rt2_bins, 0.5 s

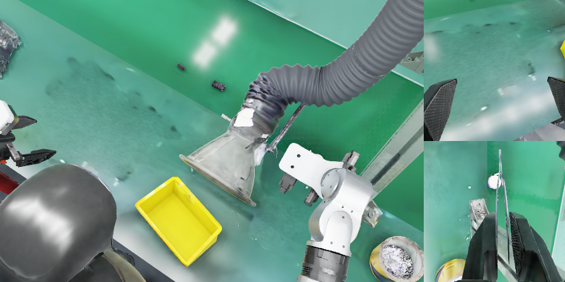R 383 -205 195, 48 27 -83, 86 2 51, 10. L 163 278 164, 75 -32 -58, -35 -93 7, 82. Camera 14 -213 964, 36 24 -90, 55 -83 0

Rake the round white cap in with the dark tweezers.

0 102 162 157 188 126 173 255 128 128 128 128 128 128 0
